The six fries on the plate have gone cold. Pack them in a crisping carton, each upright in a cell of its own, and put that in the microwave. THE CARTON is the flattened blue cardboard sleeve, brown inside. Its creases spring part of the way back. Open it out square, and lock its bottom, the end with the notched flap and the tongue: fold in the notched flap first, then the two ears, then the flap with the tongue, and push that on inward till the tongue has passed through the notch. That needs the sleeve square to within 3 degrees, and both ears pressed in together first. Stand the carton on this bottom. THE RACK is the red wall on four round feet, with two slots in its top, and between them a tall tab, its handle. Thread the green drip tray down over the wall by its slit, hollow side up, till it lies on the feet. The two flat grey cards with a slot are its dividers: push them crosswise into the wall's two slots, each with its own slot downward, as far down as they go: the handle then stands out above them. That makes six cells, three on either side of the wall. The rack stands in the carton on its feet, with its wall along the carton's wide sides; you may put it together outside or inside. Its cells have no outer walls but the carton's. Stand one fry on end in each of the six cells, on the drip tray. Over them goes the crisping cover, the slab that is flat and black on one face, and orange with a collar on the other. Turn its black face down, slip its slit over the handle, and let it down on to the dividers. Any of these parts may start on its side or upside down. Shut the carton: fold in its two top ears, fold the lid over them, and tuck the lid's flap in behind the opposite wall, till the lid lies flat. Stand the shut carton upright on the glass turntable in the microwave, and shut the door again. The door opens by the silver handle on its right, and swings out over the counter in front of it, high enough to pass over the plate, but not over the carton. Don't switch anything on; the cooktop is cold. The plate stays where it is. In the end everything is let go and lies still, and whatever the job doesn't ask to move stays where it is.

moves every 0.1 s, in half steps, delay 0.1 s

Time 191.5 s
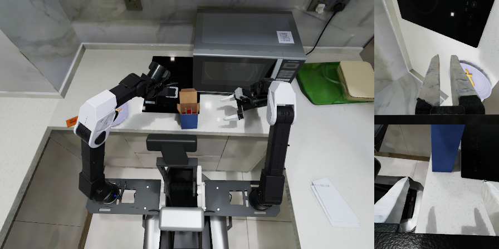C560 R537693379406534498498500600096 L459673391494578563496563422016

L456510505507466480500
L455510506507466480500
L455510506507466480500
L455512506507466480500
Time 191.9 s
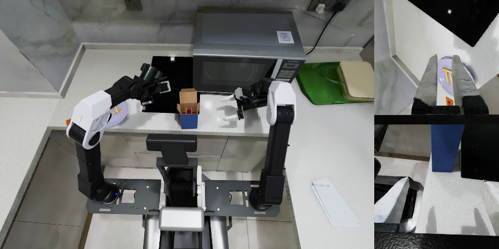C560 R537693379406534498498500600096 L451675393490576564524564427020

L455514503508466479500
L455516503509466480500
L454516502509466480500
L457516502508466479500
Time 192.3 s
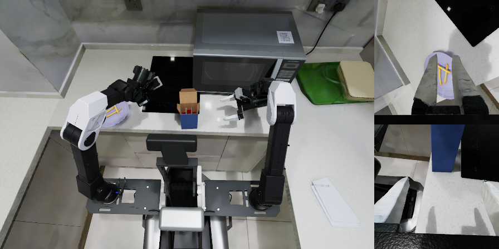C560 R537693379406534498498500600096 L442679394485575565550562439020

L454518502509466480500
L456518501509466480500
L458520500509466480500
L458520500511466479500
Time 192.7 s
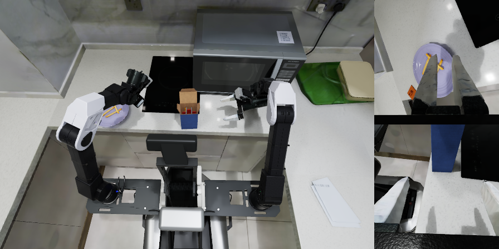C560 R537693379406534498498500600096 L434683395480574565571556458020

L458522500511468479500
L457524498511468479500
L459524497511466479500
L459526497511466479500
